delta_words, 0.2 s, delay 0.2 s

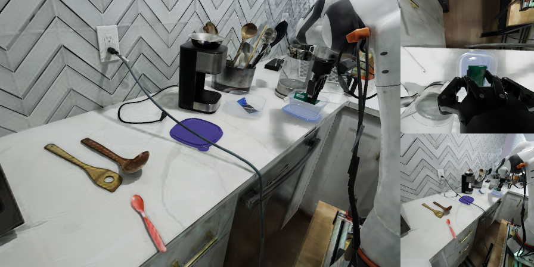R 498 399 968, 0 100 -3, -68 -2 -73, 50. Camera 471, 4 53 85, 100 -7 0

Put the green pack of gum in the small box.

R right 1 down 36 away 1 tipaway 1 close 40
